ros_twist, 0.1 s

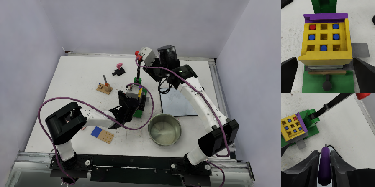R 382 -94 294, 63 50 -60, 76 -55 34, 15. L 348 1 100, 94 -14 -31, -16 -99 -5, 91. Camera -152 -48 935, 54 1 -84, 3 -100 1

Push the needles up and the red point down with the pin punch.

right_twist: {linear: {x: 0.000, y: 0.000, z: 0.000}, angular: {x: 0.00, y: 0.00, z: 0.00}}
right_gripper: {position: 0.000}
left_twist: {linear: {x: 0.026, y: -0.010, z: -0.015}, angular: {x: -0.04, y: -0.03, z: -0.04}}
left_gripper: {position: 0.091}
